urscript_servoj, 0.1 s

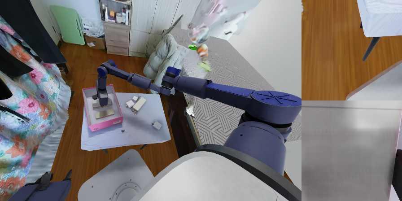R joints -13 84 35 -49 50 81 -44, 647 -151 50, 2 13 -99, 97 -23 -1, 53. L joints 73 77 -32 -125 16 75 -27, 346 160 117, 54 -34 -77, -53 -85 1, 82. Base. Head -40 62. Camera 205 -47 746, 31 -51 -80, -59 -76 25
servoj([-0.2309, 1.4576, 0.6167, -0.8615, 0.8771, 1.4118, -0.7743]) # right
rq_move(92) # right
servoj([1.2770, 1.3407, -0.5583, -2.1786, 0.2742, 1.3062, -0.4713]) # left
rq_move(0) # left
set_base([0.000, 0.000, 0.0000])
set_head([-0.6996, 1.0811])

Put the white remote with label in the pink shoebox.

servoj([-0.2335, 1.4606, 0.6167, -0.8525, 0.8747, 1.4046, -0.7786]) # right
rq_move(49) # right
set_base([0.000, 0.000, 0.0002])
